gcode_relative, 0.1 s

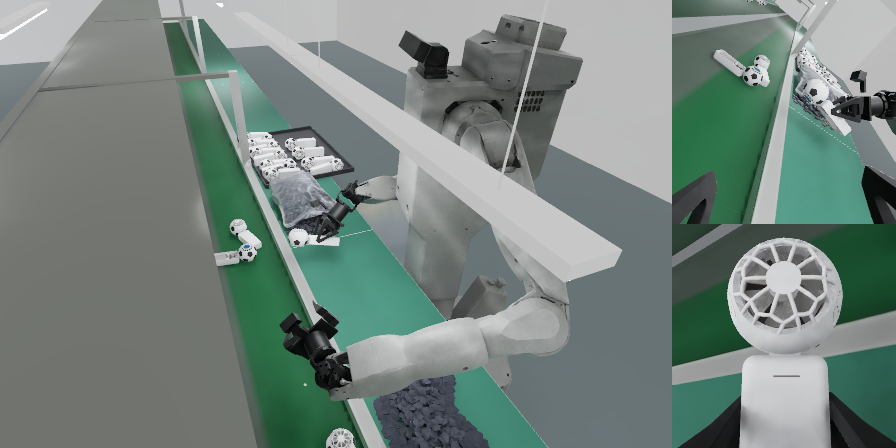R 412 -65 116, 68 47 -56, 20 -86 -47, 48. L 476 362 184, 27 -96 -10, -75 -28 59, 87. Camera 471 1087 965, -9 -82 -56, -99 11 0

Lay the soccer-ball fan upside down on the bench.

T1 G91 G1 X-5.4 Y-11.4 Z-5.3 A-3.3 B0.8 C-1.7 S6.4
T2 G91 G1 X-2.1 Y12.7 Z-2.7 A2.5 B-0.7 C-0.5 S89.2
